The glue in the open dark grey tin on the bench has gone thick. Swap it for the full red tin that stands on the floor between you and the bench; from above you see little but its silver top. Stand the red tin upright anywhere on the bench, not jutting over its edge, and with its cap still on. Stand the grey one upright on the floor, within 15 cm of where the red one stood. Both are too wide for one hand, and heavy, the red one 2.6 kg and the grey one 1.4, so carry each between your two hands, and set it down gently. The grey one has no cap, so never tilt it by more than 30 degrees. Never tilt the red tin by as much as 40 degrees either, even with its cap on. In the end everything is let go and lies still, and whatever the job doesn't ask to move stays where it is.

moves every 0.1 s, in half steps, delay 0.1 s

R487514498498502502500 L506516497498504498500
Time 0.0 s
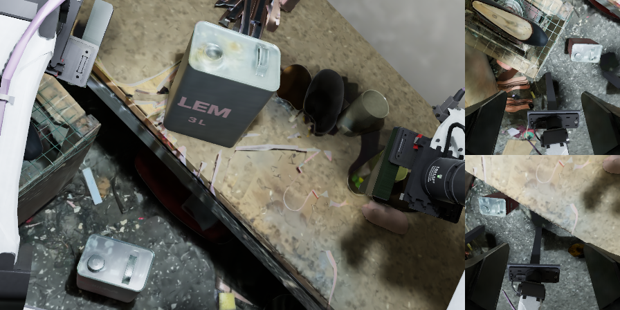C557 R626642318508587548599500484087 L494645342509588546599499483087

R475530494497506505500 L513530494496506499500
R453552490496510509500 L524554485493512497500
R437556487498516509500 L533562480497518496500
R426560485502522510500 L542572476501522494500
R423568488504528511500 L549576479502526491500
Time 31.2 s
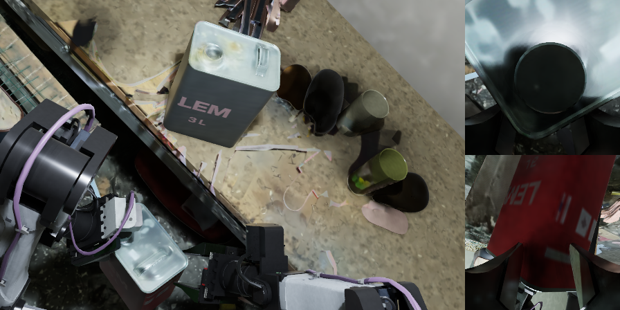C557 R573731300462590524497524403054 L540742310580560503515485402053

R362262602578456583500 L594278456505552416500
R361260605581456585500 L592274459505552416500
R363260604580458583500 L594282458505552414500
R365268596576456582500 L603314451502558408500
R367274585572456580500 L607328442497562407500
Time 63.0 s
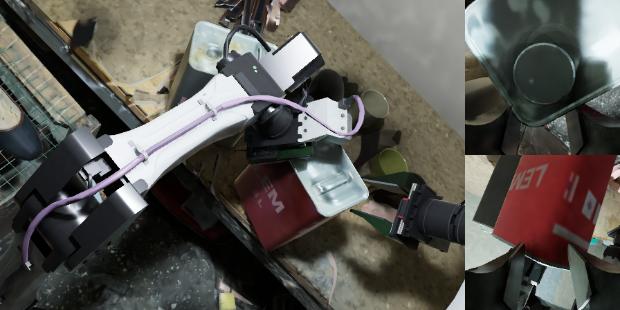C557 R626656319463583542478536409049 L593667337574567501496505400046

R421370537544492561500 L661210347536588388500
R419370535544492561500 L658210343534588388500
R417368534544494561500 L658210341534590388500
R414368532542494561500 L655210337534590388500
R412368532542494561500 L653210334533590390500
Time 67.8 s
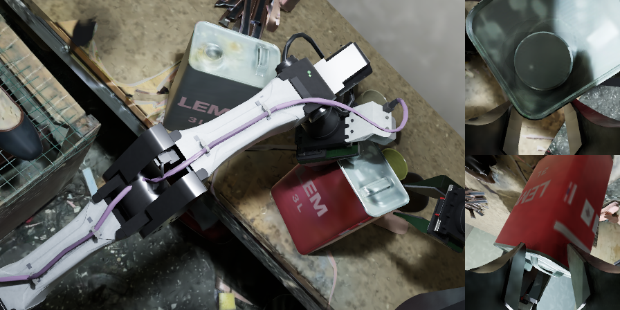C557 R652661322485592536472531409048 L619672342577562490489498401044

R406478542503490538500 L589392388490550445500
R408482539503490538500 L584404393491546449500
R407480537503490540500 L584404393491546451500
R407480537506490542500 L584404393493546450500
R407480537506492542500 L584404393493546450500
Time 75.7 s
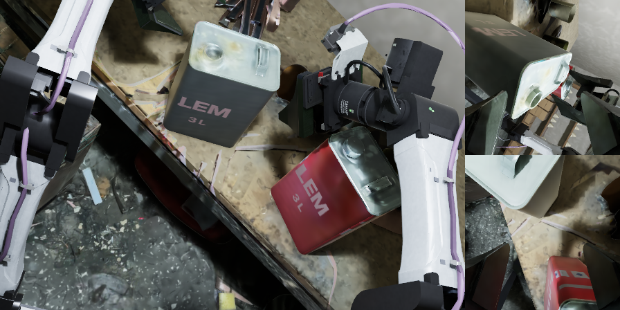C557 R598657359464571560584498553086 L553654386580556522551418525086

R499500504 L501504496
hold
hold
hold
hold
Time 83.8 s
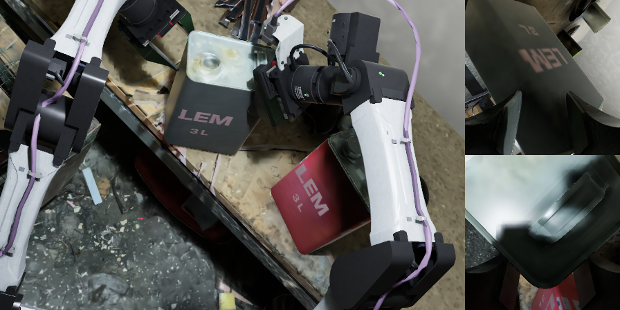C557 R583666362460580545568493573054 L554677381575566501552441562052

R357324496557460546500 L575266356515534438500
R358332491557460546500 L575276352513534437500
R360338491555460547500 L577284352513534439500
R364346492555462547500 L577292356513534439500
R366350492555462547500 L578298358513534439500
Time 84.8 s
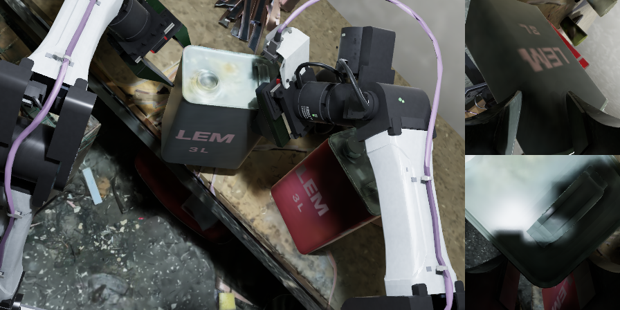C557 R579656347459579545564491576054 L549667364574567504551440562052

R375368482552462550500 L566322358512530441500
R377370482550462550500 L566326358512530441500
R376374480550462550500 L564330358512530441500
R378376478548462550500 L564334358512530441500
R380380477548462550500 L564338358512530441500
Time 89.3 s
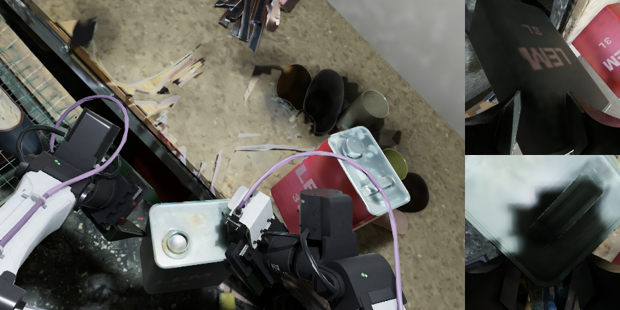C557 R580685298457583536555492583054 L549697311572569509545444570052

R402388567555472557500 L567366467523542437500
R402388567555472557500 L565366468523542437500
R402388567555472557500 L565366466523542437500
R402388567555472557500 L567366465523544437500
R402392567555472557500 L567368467525544435506
R403394569556472559500 L570370469527544434500
R405400568556472559500 L572376469527544434500
R405404568556472559500 L572380469527544434500
R404408566555472557500 L572384469527544434500
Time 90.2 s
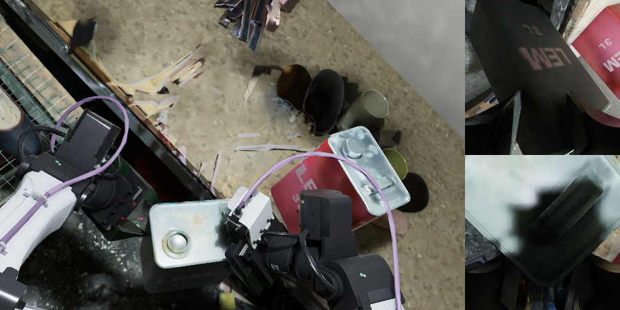C557 R580687298457583536555492583054 L549699311572569510545444569052

R402410567555472557500 L573386468527544434500
R405412568553472557500 L573386468527544434500
R405414570553472557500 L574386470529544434500
R403414573555472557500 L574384472529544434500
R403416573553472557500 L575384474529544434500
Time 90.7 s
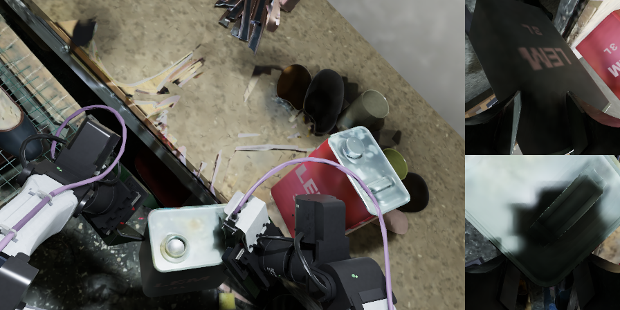C557 R581691298457583536555492583054 L550703311572569509545444570052

R403416573553472557500 L575384474529544434500
R405414572553472557500 L577384474528544432500
R403416573553472557500 L575384474528544432500
R403416573553472557500 L575384474528544432500
R404414575551472558500 L575382474529544434500
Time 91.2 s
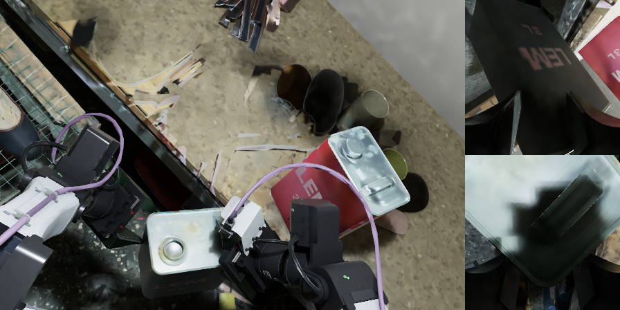C557 R582696298457583536555492583054 L550709311572569509545444570052

R404414575551470558500 L575382476529544434500
R404414575551470558500 L575382476529544434500
R404416575551470558500 L575384476529544434500
R403416573551472558500 L575384476529544434500
R403416573551472558500 L575384476529544434500
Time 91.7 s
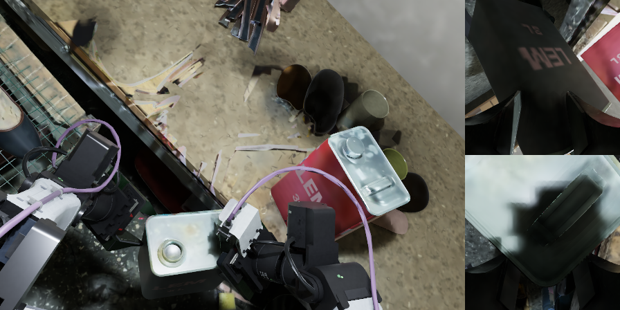C557 R582700298457583536554492584053 L551712311572569509544444570052

R401416573551472558500 L575384478529544434500
R402416575551470556500 L575384478529544434500
R402416575551470556500 L576384480529542434500
R402416575551470556500 L576384480529542434500
R402418575551470558500 L576384480529542434500
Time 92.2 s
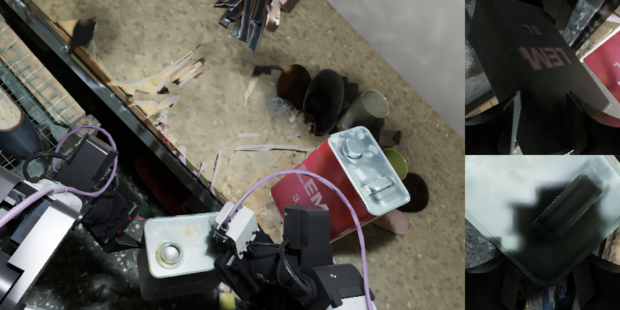C557 R583704298457583535554492584053 L551716311572569509544444570052

R402418575549470558500 L576384480529542434500
R402418575549470558500 L576384482529542434500
R402416575549470558500 L576382482531542433500
R402416575549470558500 L576382482531544433500
R402416575549470558500 L574382482531544433500
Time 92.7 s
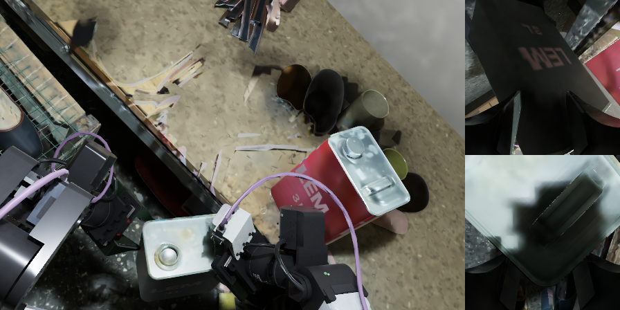C557 R583708299457583534553492585053 L552720311572569510543444571052

R401418573549472558500 L576384482531544433500
R401418573549470556500 L574384482531544433500
R401418573549470556500 L574384482531542433500
R401418573547470556500 L576382482531542433500
R401420573547470558500 L576384484531542435500
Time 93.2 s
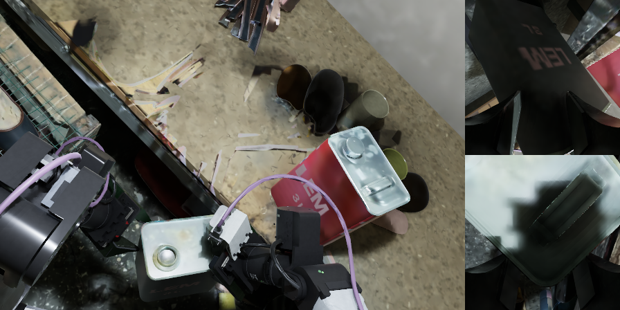C557 R583711299457583534552492585053 L552724311572568511542444571052

R401420573547472558500 L576384484531544435500
R401422573547472558500 L577384486533544435500
R401420573547472556500 L577384486532544433500
R401420573547470556500 L577384486532542433500
R401422573547470556500 L577382486532542433500
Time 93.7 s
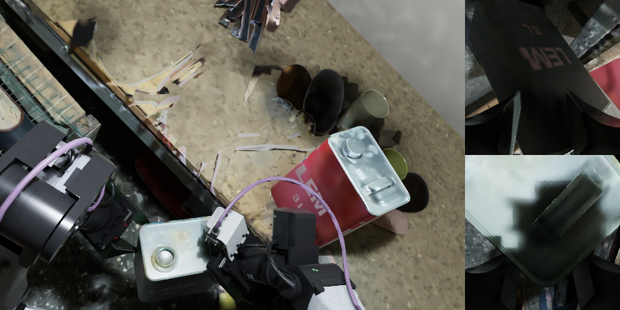C557 R583715300456583534552493585053 L552727312572568511542444572052

R401422573547470556500 L577382486533542435500
R403422571547472556500 L579382488533544435500
R403424571545472557500 L579382488532544433500
R403424571545472557500 L579382490532544433500
R401424571545470557500 L579382490534542433500
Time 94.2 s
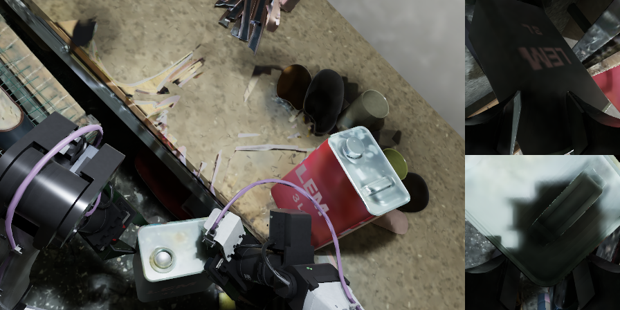C557 R584718301456584533551493586053 L552731312572568512541444572052

R403424571545470557500 L580380492534544433500
R403426571545472557500 L582380493536542432500
R401426571545472557500 L582380493536544432500
R401428569543472557500 L582382495536544432500
R401428569543472557500 L582380495536544432500
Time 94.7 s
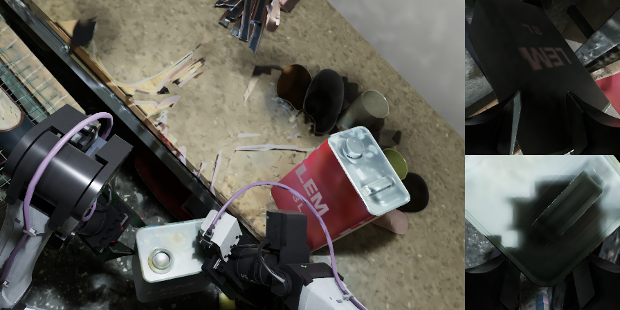C557 R584722301456584532550493586053 L552735312572568512540444573052

R403428571543472557500 L583380497536544432500
R403428571543472557500 L583380499538544432500
R403428571543472557500 L585380499538544432500
R403430571543472557500 L585380499538544432500
R403430571543474557500 L585380499539544434500
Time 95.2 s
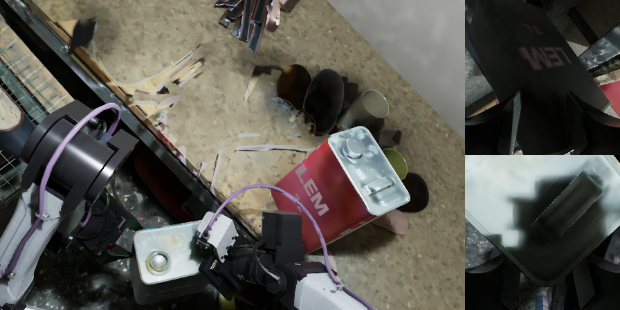C557 R584726301455584531548494587053 L552739312572568512539445574051

R405430568543474557500 L586380501539544434500
R404428566541476556500 L585380499536544432500
R406426564539476556500 L585378497534544433500
R406422564539476556500 L585374499534544433500
R406418564539476556500 L585370499536546432500
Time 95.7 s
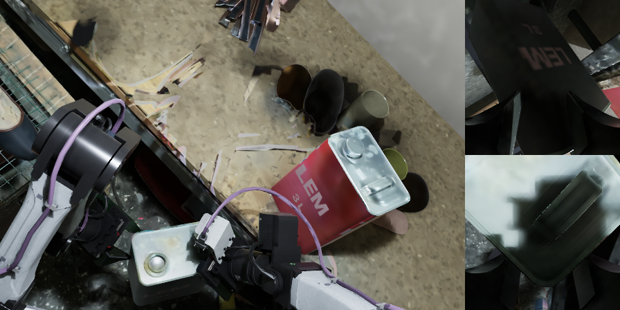C557 R584729301455584531548494588053 L551741312572569513539445574051

R406418564539476556500 L585368499536546432500
R406418562539476556500 L585368497537546434500
R406416562539476556500 L585368497535546435500
R406416562539476556500 L583368497535546435500
R406416562539476556500 L583368497535546435500
R403416560539476556500 L582368495535546435500
R404418562539476556500 L585368497536546432500
R404420566541474556500 L585370497536546432500
R403426569541474556500 L585374499538546432500
R403428569543474555500 L585378499538546432500
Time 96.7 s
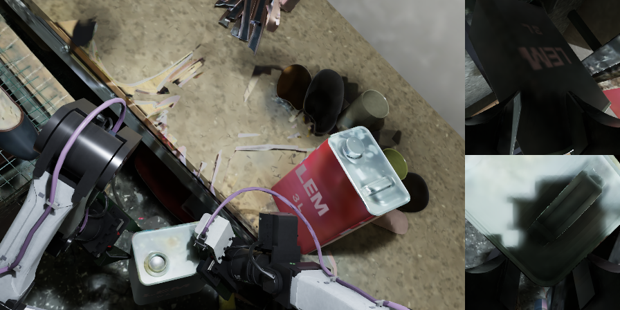C557 R584729302455584531548494588053 L552742312572569513539445574051

R403432571543474555500 L585380499538546432500
R403432571543474555500 L585382499538546432500
R403434571543474555500 L585384497538546432500
R403434571543474555500 L585384497538546432500
R403436571543474555500 L585384497538546432500
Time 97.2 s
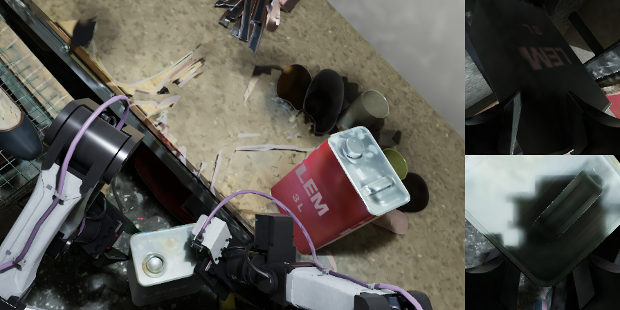C557 R584733302455584530548494588053 L551746312571569513539446574051

R403436571543474555500 L584384495538546432500
R403436571543476555500 L584384495538546430500
R403436571541476556500 L584384495538546430500
R403436571541476556500 L584384493538548430500
R403436571541478556500 L584382493538548430500
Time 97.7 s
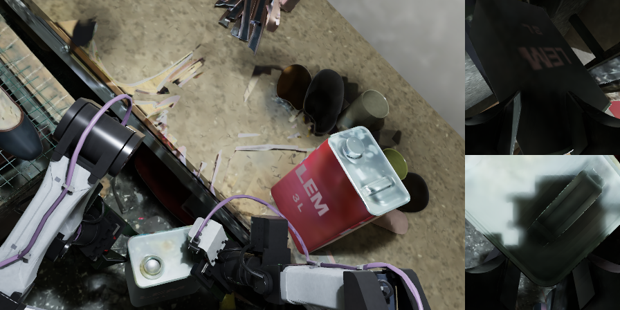C557 R584738302455584530547494588053 L551751312571569514538446575051

R403434571541478556500 L584382493538548432500
R403434571541478556500 L584382491538550432500
R403434571540478554500 L584382491536550430500
R403436569540478554500 L583384489536550430500
R403436569540478554500 L581384489536550430500
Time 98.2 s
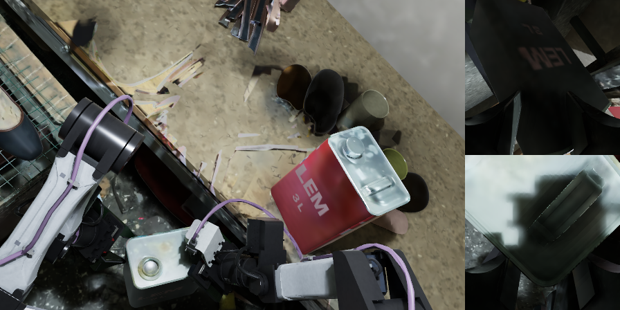C557 R584741302455584530547494588053 L551754312571569514538445575051

R403436569541480556500 L581384487536550430500
R403436569540480554500 L581384487536550430500
R401434569540480554500 L581384485534552431500
R401434569538480554500 L581384485534552431500
R401434571538480554500 L580386483534552431500
